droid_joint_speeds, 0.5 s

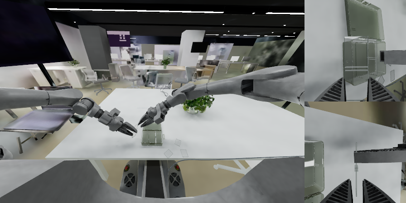R joints 10 -43 -116 -97 -15 32 18, 216 92 143, 2 71 -71, 2 71 71, 19. L joints -11 75 120 -99 -133 53 -5, 172 141 109, 5 -71 -70, -3 -71 71, 37. Base. Camera -240 24 601, 87 -2 -50, -2 -100 2

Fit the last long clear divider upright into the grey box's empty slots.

[-0.10, 0.15, 0.01, 0.10, -0.06, -0.07, -0.06, 0.83, 0.00, 0.00, 0.00, 0.00, 0.00, 0.00, 0.00, 0.73, 0.000, 0.000, 0.000]
